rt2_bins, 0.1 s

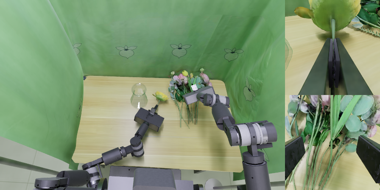R 598 -256 143, 54 -3 -84, 34 -91 24, 69. L 531 -39 43, 83 -37 -41, -40 -92 3, 0. Camera 39 35 1246, 43 1 -90, 5 -100 1

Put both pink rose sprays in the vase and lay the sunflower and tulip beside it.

0 128 128 128 128 128 128 50 128 128 129 128 128 128 255
